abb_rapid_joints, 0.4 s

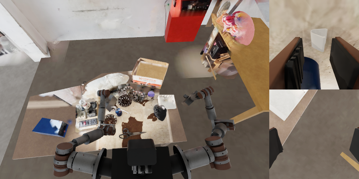R joints -71 47 101 -119 49 121 -15, 466 -451 173, 28 2 -96, 62 -77 16, 72. L joints -123 -111 77 -78 2 112 -72, 482 222 21, -15 -34 -93, 87 -49 5, 26. Camera -33 14 1336, 48 0 -88, -4 -100 -2
T_ROB_R: MoveAbsJ [-71.4,47.3,101.4,-118.6,49.1,120.6,-14.6], vmax, fine, tool0;
T_ROB_R: g_MoveTo 72.0;
T_ROB_L: MoveAbsJ [-122.5,-111.4,77.1,-78.4,1.5,112.1,-72.4], vmax, fine, tool0;
T_ROB_L: g_MoveTo 26.0;

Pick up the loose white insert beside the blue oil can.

T_ROB_L: MoveAbsJ [-122.4,-111.3,77.1,-78.8,1.6,112.1,-72.4], vmax, fine, tool0;
T_ROB_L: g_MoveTo 12.8;
